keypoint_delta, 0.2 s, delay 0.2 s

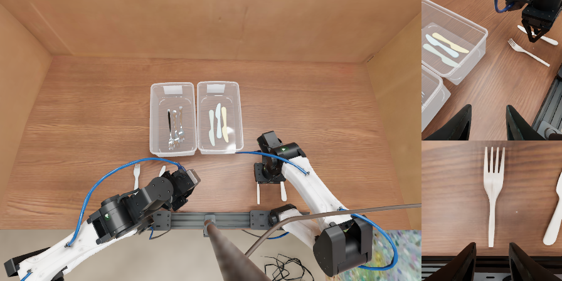R 234 807 122, 0 99 -12, 100 0 1, 32. L -30 668 94, 65 62 44, 57 0 -82, 32. Camera 899, 4 95 32, 100 -4 0

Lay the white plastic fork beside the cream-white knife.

R499490501494500509503501509 L500500500503500496498500504
